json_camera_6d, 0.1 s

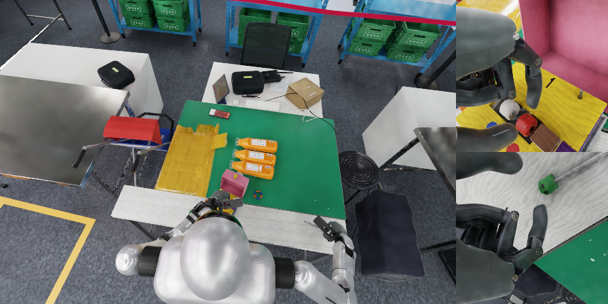R 549 436 1274, -21 32 92, 46 -80 39, 34, tips 16 99 122, 8 133 140, -4 97 79, -24 102 82, -45 98 76. L -5 291 1313, 34 48 81, -45 84 -31, 21, tips 3 -107 115, -4 -127 140, -11 -95 78, -31 -98 78, -52 -94 71. Camera 1341, 3 -54 -84
{"right": {"position": [0.549, 0.436, 1.274], "rotation": [-0.864, -0.502, -0.024, 0.455, -0.802, 0.386], "gripper": 0.034, "thumb": [0.016, 0.099, 0.122], "index": [0.008, 0.133, 0.140], "middle": [-0.004, 0.097, 0.079], "ring": [-0.024, 0.102, 0.082], "little": [-0.045, 0.098, 0.076]}, "left": {"position": [-0.005, 0.291, 1.313], "rotation": [0.828, 0.257, -0.499, -0.447, 0.840, -0.309], "gripper": 0.021, "thumb": [0.003, -0.107, 0.115], "index": [-0.004, -0.127, 0.140], "middle": [-0.011, -0.095, 0.078], "ring": [-0.031, -0.098, 0.078], "little": [-0.052, -0.094, 0.071]}}

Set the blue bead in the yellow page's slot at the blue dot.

{"right": {"position": [0.549, 0.436, 1.274], "rotation": [-0.865, -0.502, -0.024, 0.455, -0.802, 0.386], "gripper": 0.038, "thumb": [0.017, 0.100, 0.121], "index": [0.008, 0.133, 0.140], "middle": [-0.004, 0.097, 0.079], "ring": [-0.024, 0.102, 0.082], "little": [-0.045, 0.098, 0.076]}, "left": {"position": [-0.007, 0.289, 1.310], "rotation": [0.828, 0.263, -0.495, -0.449, 0.840, -0.304], "gripper": 0.025, "thumb": [0.004, -0.107, 0.115], "index": [-0.004, -0.127, 0.140], "middle": [-0.011, -0.095, 0.078], "ring": [-0.031, -0.098, 0.078], "little": [-0.052, -0.094, 0.071]}}
